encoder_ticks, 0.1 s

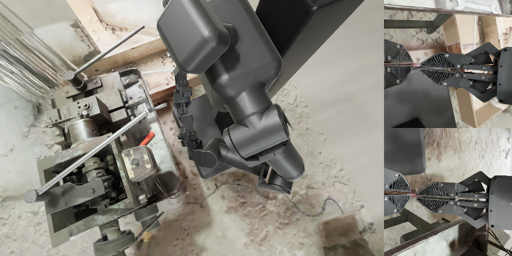R joints 44 -18 11 -106 35 -15 39, 124 -35 68, 24 73 -64, 97 -19 15, 6. L joints 25 31 -35 -118 -44 17 -55, 131 9 69, -2 -57 -82, -98 16 -8, 6. Camera 196 272 1164, -9 -22 -97, -92 38 0
2551,1844,2174,845,2449,1878,2494,6,2333,2396,1648,709,1547,2239,1428,6

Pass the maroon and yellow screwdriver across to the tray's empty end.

2552,1844,2174,842,2451,1881,2494,22,2333,2395,1648,709,1547,2239,1426,0
